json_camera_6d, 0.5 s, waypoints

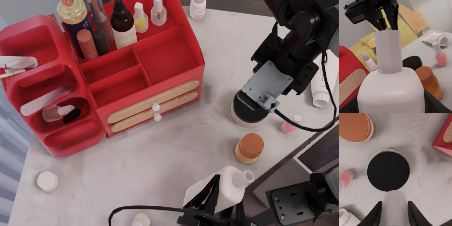R 181 -56 733, -18 35 92, -78 -62 8, 25. L 99 131 676, 39 -86 34, 80 50 34, 48. Camera 829, 0 -35 -94
{"right": {"position": [0.181, -0.056, 0.733], "rotation": [-0.596, 0.707, -0.381, -0.784, -0.616, 0.083], "gripper": 0.025}, "left": {"position": [0.099, 0.131, 0.676], "rotation": [0.460, -0.139, -0.877, 0.798, 0.498, 0.340], "gripper": 0.048}}

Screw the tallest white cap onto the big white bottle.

{"right": {"position": [0.152, -0.013, 0.671], "rotation": [-0.405, 0.779, -0.478, -0.858, -0.504, -0.094], "gripper": 0.000}, "left": {"position": [0.099, 0.131, 0.676], "rotation": [0.462, -0.143, -0.875, 0.800, 0.493, 0.342], "gripper": 0.006}}
